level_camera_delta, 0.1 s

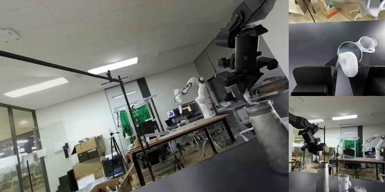R 375 0 484, 2 78 63, 100 -2 0, 10. Camera 292, 7 -20 98, 94 34 0

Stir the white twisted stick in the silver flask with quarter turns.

R502500505500518503490
